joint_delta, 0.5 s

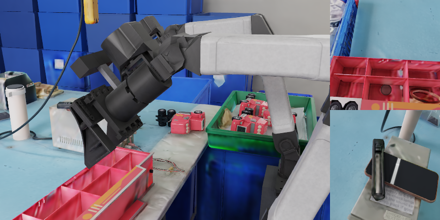R joints 1 107 100 -31 -9 -16, 513 -211 214, 78 17 -61, 30 -95 12, 54. L joints 0 71 71 -41 -1 -1, 337 234 226, 75 1 -66, 2 -100 0, 74. Camera 20 752 507, 33 -89 -31, -94 -35 0

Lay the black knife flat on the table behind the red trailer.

R498516534495442550501
